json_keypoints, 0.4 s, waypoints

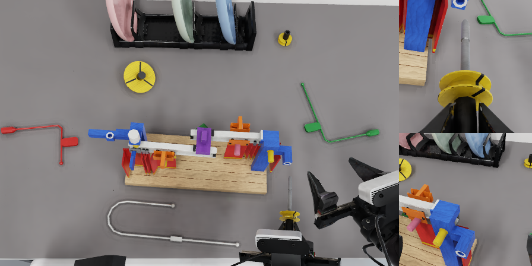R 197 -248 270, 85 34 -40, 33 -94 -10, 85. L 123 -197 147, 81 -26 -52, -11 -95 30, 16. Camera -5 9 853, 42 -4 -91, 0 -100 4
{"right": {"points": [94.9, -289.5, 318.4, 179.2, -198.9, 275.4, 214.3, -297.5, 265.0]}, "left": {"points": [25.0, -165.6, 209.2, 120.8, -213.7, 152.3, 124.7, -180.1, 141.6]}}

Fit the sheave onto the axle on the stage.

{"right": {"points": [94.4, -289.4, 318.4, 178.7, -198.4, 276.1, 213.9, -297.1, 265.3]}, "left": {"points": [38.6, -170.6, 205.6, 137.5, -208.6, 148.3, 138.8, -189.8, 141.6]}}
